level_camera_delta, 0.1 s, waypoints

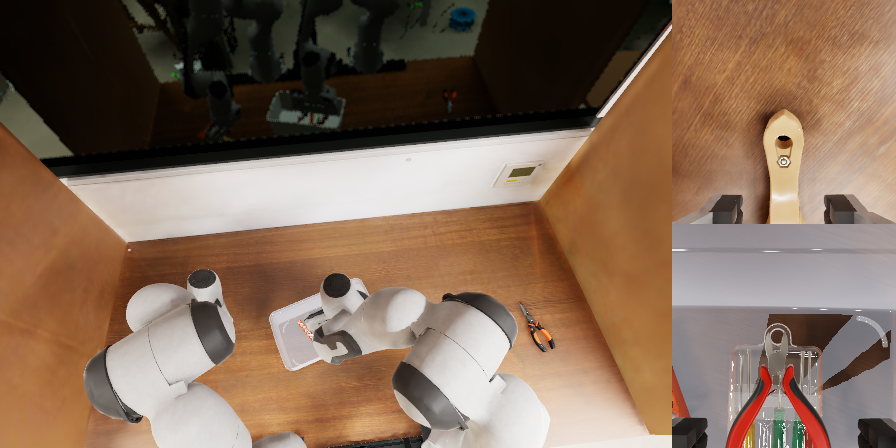R -18 1129 310, 0 100 0, 92 1 40, 77. L -425 1159 298, -19 97 -17, 67 0 -74, 43. Camera 1203, -2 87 50, 100 2 0

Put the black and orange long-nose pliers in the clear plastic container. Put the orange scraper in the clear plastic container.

R532457497500500499501 L500500499500500500501
